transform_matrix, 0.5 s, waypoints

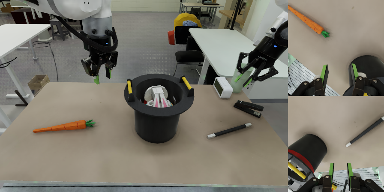R 435 -365 239, -9 38 -92, -52 -81 -29, 26. L 454 157 236, -1 7 -100, 76 -65 -5, 48. Camera -64 7 562, 78 -1 -62, -1 -100 1
right matrix: 0.852 -0.516 -0.087 0.435 -0.449 -0.807 0.383 -0.365 -0.268 -0.287 -0.920 0.239; gripper: 0.026
left matrix: 0.652 0.758 -0.015 0.454 0.757 -0.650 0.066 0.157 0.041 -0.054 -0.998 0.236; gripper: 0.048

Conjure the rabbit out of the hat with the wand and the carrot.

right matrix: 0.474 -0.876 -0.083 0.430 -0.831 -0.477 0.286 -0.469 -0.290 -0.067 -0.955 0.116
left matrix: 0.177 0.983 -0.052 0.440 0.936 -0.152 0.316 0.214 0.303 -0.104 -0.947 0.139
